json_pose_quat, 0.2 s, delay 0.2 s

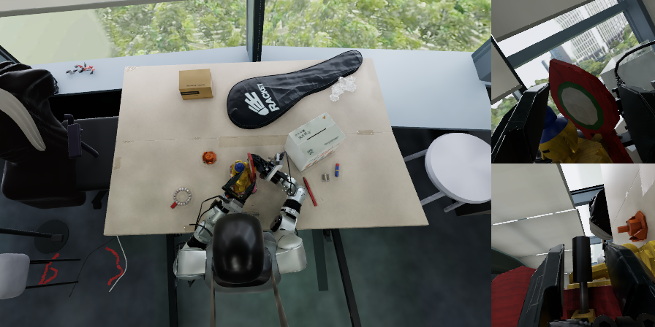R 353 -52 101, 65 75 9, -10 21 -97, 31. L 251 -30 180, 66 -68 33, -46 -71 -53, 53. Camera 3 -15 1039, 33 -2 -94, -6 -100 0
{"right": {"position": [0.353, -0.052, 0.101], "rotation": [0.716, -0.602, 0.300, -0.186], "gripper": 0.031}, "left": {"position": [0.251, -0.030, 0.180], "rotation": [0.083, 0.443, -0.372, 0.811], "gripper": 0.053}}

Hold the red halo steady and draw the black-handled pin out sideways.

{"right": {"position": [0.355, -0.052, 0.103], "rotation": [0.721, -0.607, 0.285, -0.174], "gripper": 0.032}, "left": {"position": [0.258, -0.038, 0.183], "rotation": [0.082, 0.442, -0.373, 0.812], "gripper": 0.054}}
